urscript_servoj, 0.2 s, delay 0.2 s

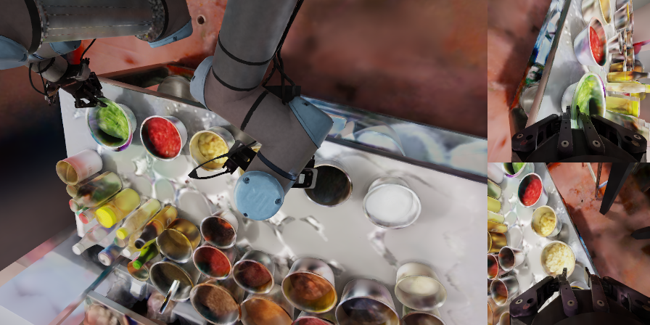R joints -132 -81 105 -131 -92 -85, -529 51 189, -20 21 -96, 66 -70 -29, 40. L joints 180 -84 139 -150 -46 8, -318 640 73, -69 6 -72, -72 7 69, 14. Camera -264 -176 857, -34 39 -85, -22 -92 -33
servoj([-2.3078, -1.4065, 1.8247, -2.2790, -1.6008, -1.4845]) # right
rq_move(138) # right
servoj([3.1423, -1.4740, 2.4347, -2.6097, -0.8047, 0.1320]) # left
rq_move(215) # left

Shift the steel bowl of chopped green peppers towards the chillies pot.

rq_move(140) # right
servoj([3.1444, -1.4722, 2.4378, -2.6110, -0.8036, 0.1327]) # left
rq_move(253) # left
